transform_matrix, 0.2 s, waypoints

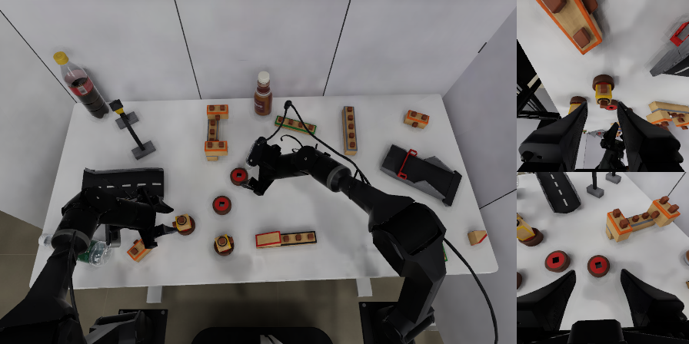R 379 27 62, 24 65 -72, 93 -36 -1, 75. L 239 230 85, 13 -48 -87, 97 25 1, 46. Camera 2 13 852, 43 -1 -90, -2 -100 0
right matrix: 0.269 0.932 0.242 0.379 0.665 -0.361 0.654 0.027 0.697 -0.015 -0.717 0.062; gripper: 0.075
left matrix: -0.215 0.968 0.130 0.239 0.844 0.251 -0.475 0.230 -0.492 0.007 -0.870 0.085; gripper: 0.046

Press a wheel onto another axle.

right matrix: 0.253 0.937 0.241 0.382 0.664 -0.349 0.661 0.036 0.703 -0.007 -0.711 0.060; gripper: 0.074
left matrix: -0.215 0.968 0.130 0.240 0.844 0.251 -0.475 0.230 -0.492 0.007 -0.870 0.085; gripper: 0.047
